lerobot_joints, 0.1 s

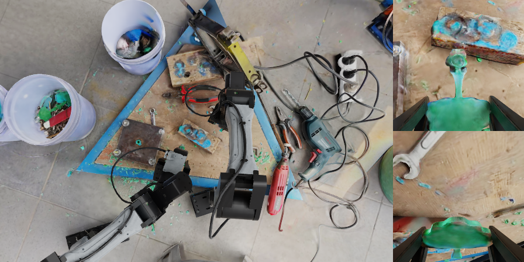R joints -21 96 66 -69 -3 24, 240 -315 74, -12 10 -99, -71 -70 1, 60. L joints -72 94 56 -19 -20 -31, 172 -128 80, 47 -38 -80, -59 -80 3, 57. Camera 176 -199 981, 8 -2 -100, -31 -95 0
{"right_j1.pos": -21.5, "right_j2.pos": 96.0, "right_j3.pos": 66.4, "right_j4.pos": -68.9, "right_j5.pos": -3.2, "right_j6.pos": 23.5, "right_grip.pos": 61, "left_j1.pos": -72.3, "left_j2.pos": 94.3, "left_j3.pos": 55.9, "left_j4.pos": -19.3, "left_j5.pos": -19.9, "left_j6.pos": -30.9, "left_grip.pos": 58}

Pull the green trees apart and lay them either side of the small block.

{"right_j1.pos": -24.2, "right_j2.pos": 93.1, "right_j3.pos": 60.0, "right_j4.pos": -65.4, "right_j5.pos": -1.6, "right_j6.pos": 12.0, "right_grip.pos": 56, "left_j1.pos": -77.8, "left_j2.pos": 91.3, "left_j3.pos": 51.8, "left_j4.pos": -28.5, "left_j5.pos": -30.6, "left_j6.pos": -50.3, "left_grip.pos": 52}
